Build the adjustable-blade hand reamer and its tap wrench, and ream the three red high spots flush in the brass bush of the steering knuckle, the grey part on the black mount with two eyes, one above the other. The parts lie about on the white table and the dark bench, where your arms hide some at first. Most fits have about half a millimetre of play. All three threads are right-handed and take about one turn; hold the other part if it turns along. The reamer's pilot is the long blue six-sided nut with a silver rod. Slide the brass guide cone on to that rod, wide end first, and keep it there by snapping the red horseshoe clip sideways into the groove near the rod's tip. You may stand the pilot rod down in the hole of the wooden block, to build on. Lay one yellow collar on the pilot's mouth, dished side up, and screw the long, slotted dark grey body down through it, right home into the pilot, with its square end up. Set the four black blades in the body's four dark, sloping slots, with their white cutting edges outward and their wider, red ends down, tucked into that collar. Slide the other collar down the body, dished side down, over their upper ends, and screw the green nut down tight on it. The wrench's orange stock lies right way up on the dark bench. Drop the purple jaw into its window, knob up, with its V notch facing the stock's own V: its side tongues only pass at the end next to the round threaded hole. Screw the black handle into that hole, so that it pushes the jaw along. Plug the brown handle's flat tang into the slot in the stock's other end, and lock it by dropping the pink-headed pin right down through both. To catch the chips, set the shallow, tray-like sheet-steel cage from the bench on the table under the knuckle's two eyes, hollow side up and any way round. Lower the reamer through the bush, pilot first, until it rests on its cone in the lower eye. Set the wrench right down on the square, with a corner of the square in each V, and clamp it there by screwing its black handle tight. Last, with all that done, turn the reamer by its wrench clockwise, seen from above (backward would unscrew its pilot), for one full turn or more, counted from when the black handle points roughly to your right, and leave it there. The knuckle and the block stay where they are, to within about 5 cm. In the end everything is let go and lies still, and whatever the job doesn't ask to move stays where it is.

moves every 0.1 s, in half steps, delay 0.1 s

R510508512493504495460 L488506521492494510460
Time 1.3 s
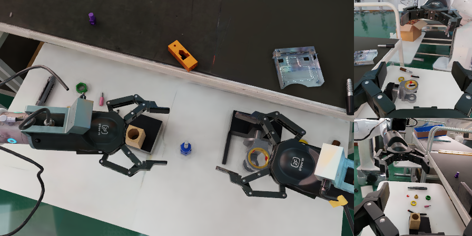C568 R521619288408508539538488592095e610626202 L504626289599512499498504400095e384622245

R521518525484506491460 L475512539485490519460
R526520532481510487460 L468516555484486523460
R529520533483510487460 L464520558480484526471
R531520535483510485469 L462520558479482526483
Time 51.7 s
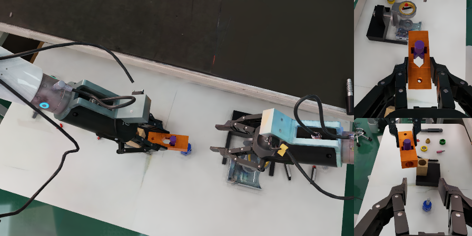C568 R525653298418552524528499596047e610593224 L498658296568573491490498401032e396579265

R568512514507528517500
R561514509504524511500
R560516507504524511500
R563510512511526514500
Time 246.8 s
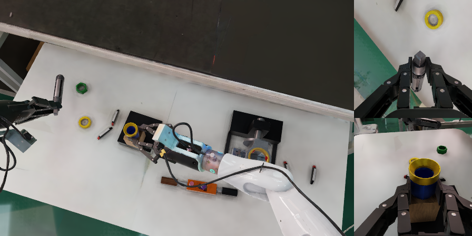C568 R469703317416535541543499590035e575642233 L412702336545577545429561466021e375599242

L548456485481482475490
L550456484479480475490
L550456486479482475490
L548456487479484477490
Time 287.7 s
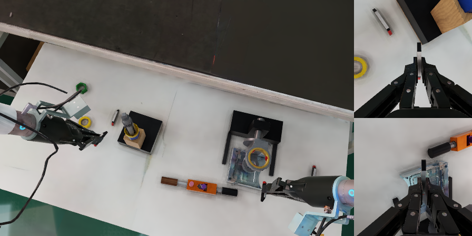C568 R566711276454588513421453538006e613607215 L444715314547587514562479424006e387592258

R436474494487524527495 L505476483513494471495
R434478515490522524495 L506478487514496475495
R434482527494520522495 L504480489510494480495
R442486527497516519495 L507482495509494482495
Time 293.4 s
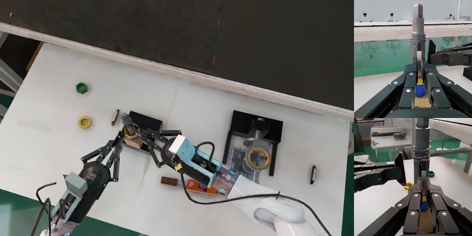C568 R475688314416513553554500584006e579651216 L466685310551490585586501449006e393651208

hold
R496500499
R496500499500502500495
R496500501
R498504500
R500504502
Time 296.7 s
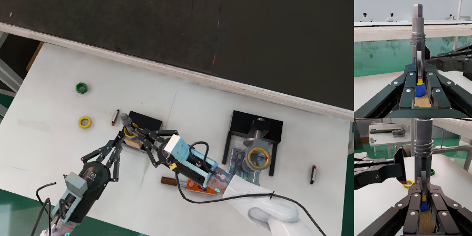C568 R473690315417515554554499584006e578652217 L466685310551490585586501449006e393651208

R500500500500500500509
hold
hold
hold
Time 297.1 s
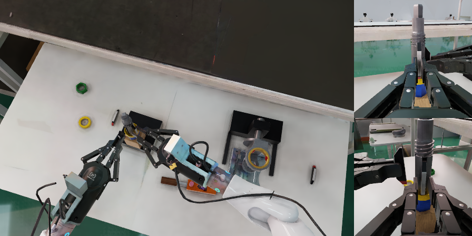C568 R473691314417515554554499584016e578652217 L466685310551490585586501449006e393651208

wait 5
R509500494 L503500504
R517498491 L503500507502502498494
R522496488 L506500509
R522496488 L507498507
R519498490 L509500502502502498494
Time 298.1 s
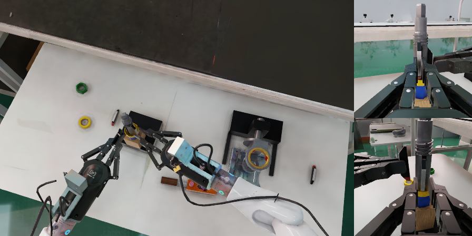C568 R476690313417515554554499584016e580651215 L466685312551489585586501449006e394652209

R515498491 L507502503
R509498494 L506500501
R509498494 L504500501
R511498494 L504502501
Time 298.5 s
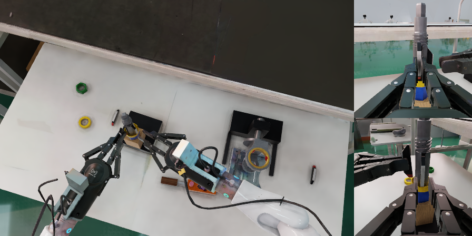C568 R478690311417515554554499584016e582651213 L467685313551488585586500449006e396653210

R515498491 L504502501
R511498494 L504500499
R506498497 L506500499
L506500499
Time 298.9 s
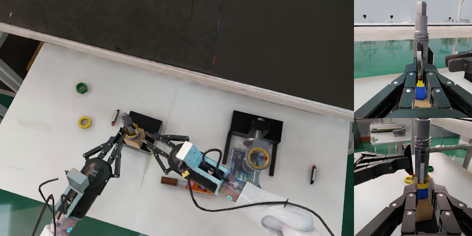C568 R480690310417515554554499584016e584651212 L467685313551488585586500449006e396653210

L504500497
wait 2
L502500500
L504500501
L504500501
L503502504
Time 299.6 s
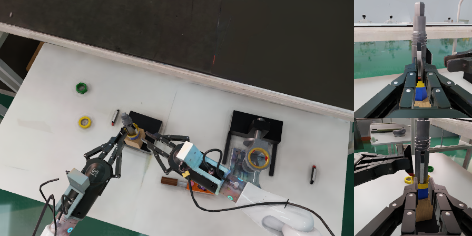C568 R480689310417515554554499584016e584651212 L467685313551488585586500448006e396653210

L503502504
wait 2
L502502502
L502504502
L501502504
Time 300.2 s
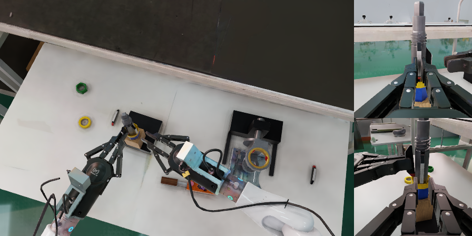C568 R480689310417515554554499584016e584651212 L468685313551488585586500448006e397653210

hold
L500502502
hold
L500502502
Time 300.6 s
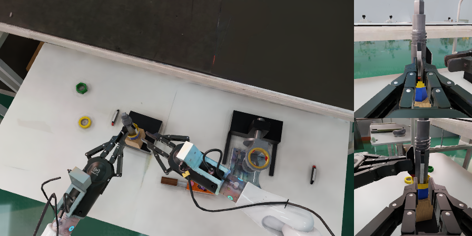C568 R480689310417515554554499584016e584651212 L468686314552488585585500448006e397653210

hold
Le504504491
Le504504491
hold
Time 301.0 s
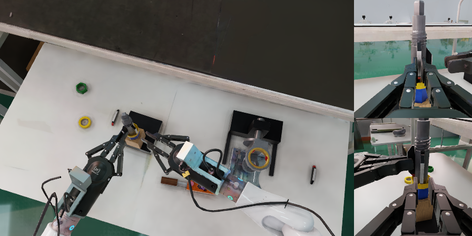C568 R480689310417515554554499584016e584651212 L468686314552488585585500448006e397654210

hold
hold
hold
hold
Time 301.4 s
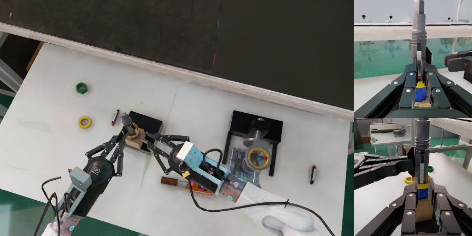C568 R480689310417515554554499584016e584651212 L468686314552488585585500448006e397654210

hold
hold
L500504500
L500506502502502500494
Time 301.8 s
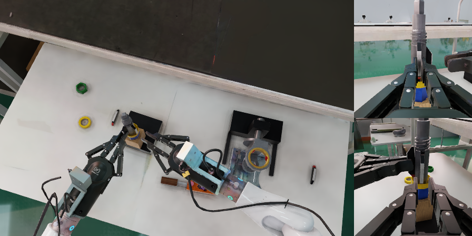C568 R480689310417515554554499584016e584651212 L468686314552488585585500448006e398654209

L500504502
L503500504500500502494
L503502504
L500504502498500500494
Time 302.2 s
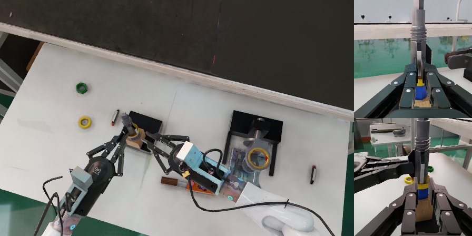C568 R480689310417515554554499584016e584651212 L469687314552488584585501447006e399655210

L500504502
L500502502
hold
hold
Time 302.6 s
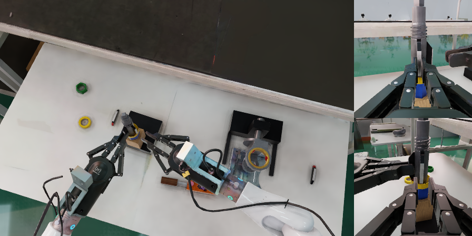C568 R480689310417515554554499584016e584651212 L469688314552489585585500448006e399655210

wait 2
L502500502500500500514
L500500500500500500512
L500500500500500500509
hold
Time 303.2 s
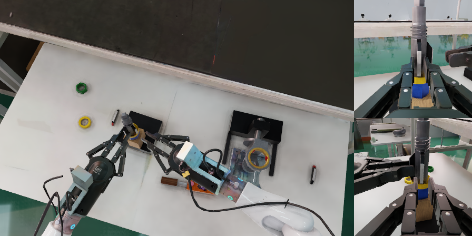C568 R480689310417515554554499584016e584651212 L469688315552489585585500447016e399655210

hold
hold
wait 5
R520498496507496493508 L494498489498504498533
R537498493512492486508 L490498478498506498533
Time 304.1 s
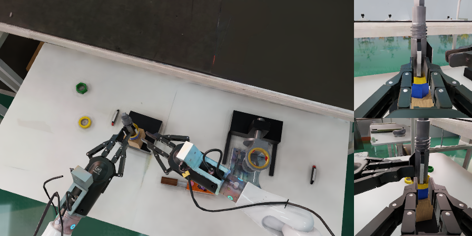C568 R481689310417515553554499584017e585650212 L469688314553489584585500447022e398654210

R552498494516492479506 L488488470493516495523
R553498492516492479500 L494480467488526490506
R557500491516490479500 L491474473488530490500
R561500490518490476500 L495474474486530490500
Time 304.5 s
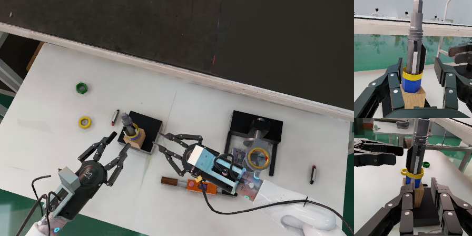C568 R490688308416520550547483586024e592645212 L467686308563491577577490437049e391648213

R564500492518490476500 L495474472482530493500
R565500490516490477500 L494474471481530495500
R567500489516490475500 L494472471479530496500
R567498489518490474500 L494472471477530496500e468448524
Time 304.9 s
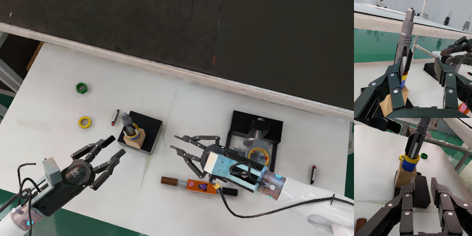C568 R502688306416528547537466586024e599637212 L466681303578497563560475424049e383638220

R568498491518490474500 L492474471477528498500e472448522
R568500491515490473500 L493476473478528502500
R567498489513490473500 L494476471474526503500
R567496489514490475500 L492476471472524505500
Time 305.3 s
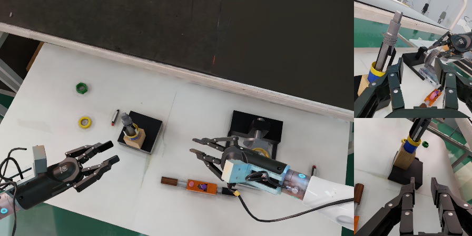C568 R515687303419538544523451584024e605629211 L465675297589506546544458420049e377627226

R568496491514490475500 L492476471471524506500
R566498492514490475500 L492476471471524506500
R568496491513490473500 L493478473473520509500
R569498489511490473500 L495480474474518511500
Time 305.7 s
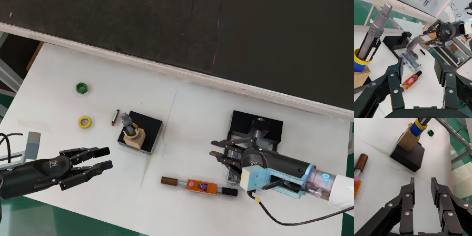C568 R528686301423548542507440580024e610621209 L464671291595517528532441426049e375616232

R571496491511490473500 L493480475472518511500
R573496490511490471500 L493478475472518513500
R573496490511488471500 L496474489473516517500
R573494490511488471500e511474492 L500472498473514519500
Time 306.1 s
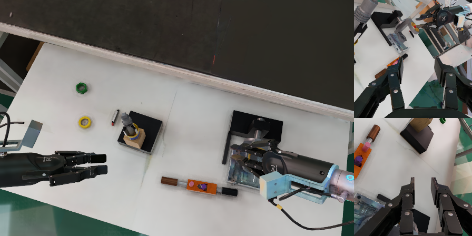C568 R542686298430559541488434575024e614614207 L463666286595530511530428437049e374607238

R571496491509490472500 L505468507476512523500
R570498491507490472500 L508468511476512525500
R568500491507490472500 L508466513477510527500
R566502492507490474500 L508470513477508529500
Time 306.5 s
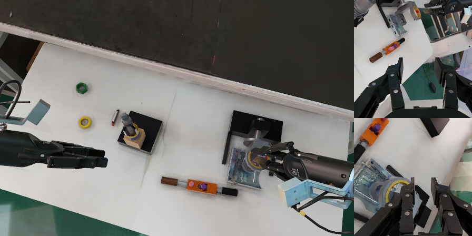C568 R556685296439569539470434569024e616608206 L464660288589546497539422451049e378597246

R566514492505488473500 L507484517479504530500
R564524494503490471500 L506496523479500530500
R560530497503490471500 L507508525481496530500
R556534496501486471500 L509512527483494528500
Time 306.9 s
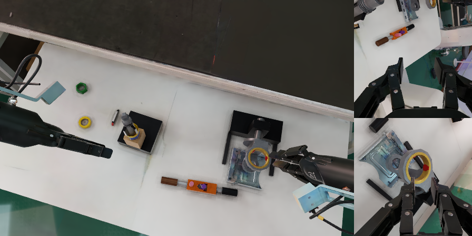C568 R569689294451579537452440564024e617605207 L465659291577563488556425464049e387581257

R554536496501486471500 L507518527485492529500
R551534499501488473500 L505518528486490533500
R550534497501486475500 L504518532488486535500
R551534499501486475500 L506518531490486534500
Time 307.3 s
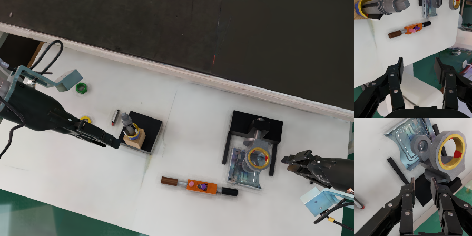C568 R580696292464587533435451559024e616603209 L467662297562577485574436478049e399573265

R553536498499486474500 L506520529492486534500
R553536498499484474500 L506520531494486534500
R551534499499484474500 L506520531496484533500
R553536498499484474500 L506518533498482533500
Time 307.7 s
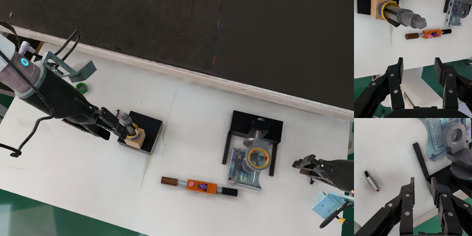C568 R591704291478593529422465552024e615603211 L468667303544589486589455492049e413566270

R551536499499482474500 L506518533500482533500
R552536496499482474500 L506518533502480532500e590478512
R546534495498482476500 L506516531504482530500
R540528498498484480500 L507512527504486524500
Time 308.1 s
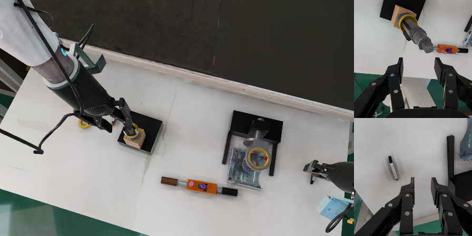C568 R602711290492596527411481542024e614604214 L468671310523597490597477507049e429561273

R527520501499488486500 L506510519503490516500
R522518500498492490500 L501512518505490515500
R518516501498492490500 L499512516505488517500
R518514501498494490500 L503508516505490515500
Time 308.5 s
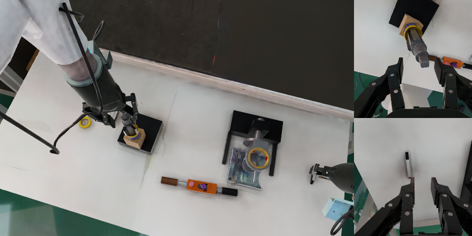C568 R608715290499597525407490535024e613605215 L469674314512599494598489516049e440560274

R514510499499494492500 L501506514504492511500
R508508500501494496500 L500506510503496507500
R510508500501494496500 L500506510503496507500
R514510497499496494500 L500506510503494507500
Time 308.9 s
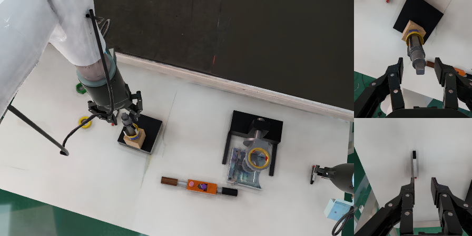C568 R610717290503597525405495531024e613606216 L470675316504600498598496521049e446560273

R516508499499496492500 L501506508503496507500
R511508502499496494500 L499504506503498506500
R502504502
hold
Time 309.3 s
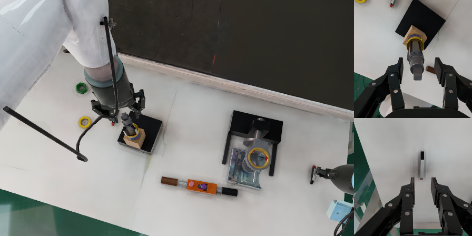C568 R613719289506597524404499529024e613606216 L470675318500600500597500524049e447561274

hold
hold
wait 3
R501514504 L497502496498500500481
R501526506 L495502495498500500481
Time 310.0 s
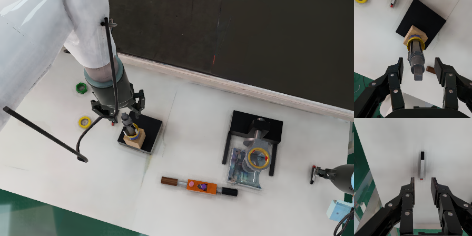C568 R613719289506597524404499528024e613607216 L470676318500600500597500524046e447561274

R501534506 L495500497500500500460
R499534506 L498498498500500500466
R499526504 L499498504500498500479
R498522502 L499498504500500500480
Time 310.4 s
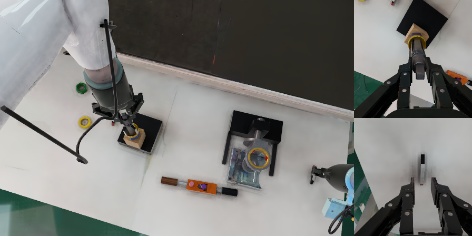C568 R613725291506597524404499528024e611610218 L469676317500600499597500524021e447561274

R501518504 L498498502502500500480
R500516502
R500514502 L498498502
R500510502 L500498502
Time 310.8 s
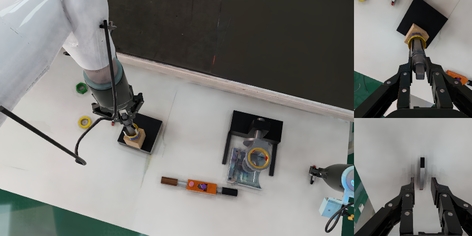C568 R613728292506597524404499528024e610611219 L469676317500600499597500524021e446561274

R502512502
R503514504 Le496508503
R500510500 Le494508503
R496504501
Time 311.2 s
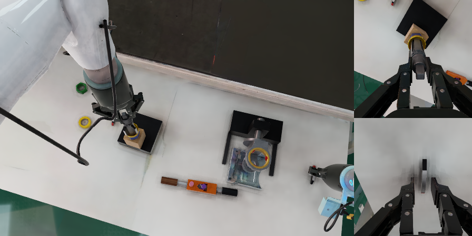C568 R614731292506597524404499528024e609613220 L469676317500600499597500524021e446561274

hold
hold
hold
hold
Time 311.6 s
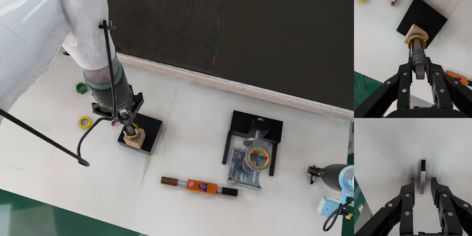C568 R613731292506597524404499528024e609613220 L469676317500600499597500524021e445562274

R500500500500500502476 L498500502500544500490
R500500500500500502476 L498500502500588500490
R502500500500500500486 L500500500500598500490
L500500500500598500490
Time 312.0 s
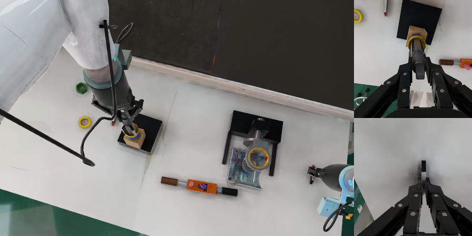C568 R613731292505597524404498528006e609613220 L470676317500600499598500481021e445563275

L500500498500600500490
R500500500500500500495 L500500498500600500490
L500500498500600500490
L498500498500598500490
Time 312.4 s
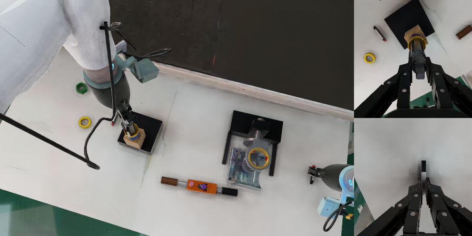C568 R613731292506597524404499528006e609613220 L470676316500600500557500418021e444563275

L498500498498598502490
L498502498500600502490
L498502498500598500490
L498498500500600500490
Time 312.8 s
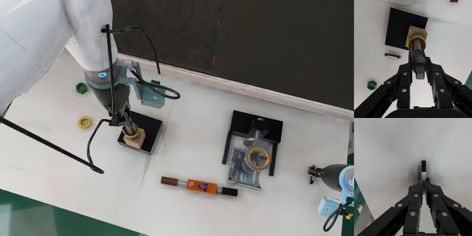C568 R613731292506597524404499528006e609613220 L469676315500600500483500401021e443564276

L500500500500598500490
L500500498500598500490
L500500498500600500490
L500500498500600500490
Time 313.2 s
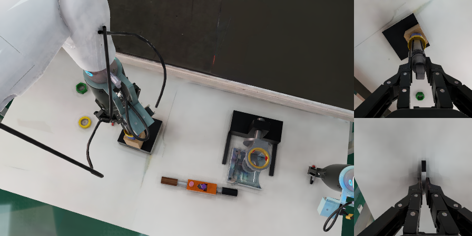C568 R613731292506597524404499528006e609613220 L468676315500600500419500441021e441565276

L500502498498554500490
L500502498498510500490
hold
hold
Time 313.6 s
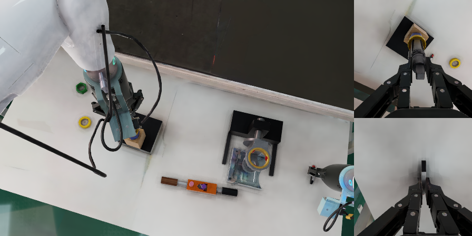C568 R613731292506597524404499528006e609613220 L468676316500600500404500471021e441566276

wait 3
R498482498500500502495
R493466497501502504495
R474462493498510513495
R455468486498516521495
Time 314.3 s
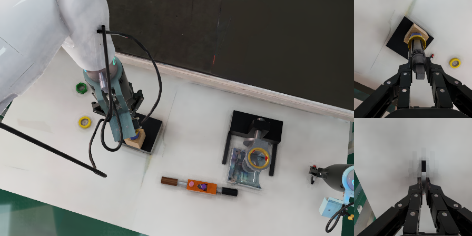C568 R612727291503597524405496529006e610611219 L468676316500600500404500471021e441566276

R439472481497520525495
R438476475495522527495
R459484485495514519495
R459486485495514519495
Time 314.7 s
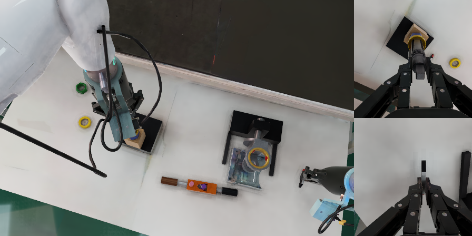C568 R600722287490597521411481542006e612609217 L468676316500600500404500471021e441566276

R441480481494518523495
R452484485495514519495
R456486482495512519495
R443482476492516524495
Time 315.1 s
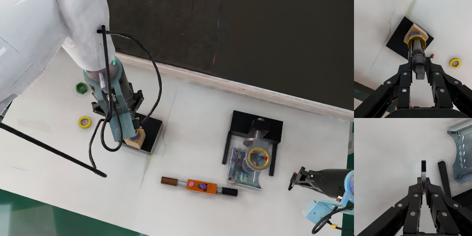C568 R591719284478596520420471552006e613609215 L468676316500600500404500471021e441566276

R460488481495512517495
R458488483495510517495
R443482478492514522495
R450484481492512520495
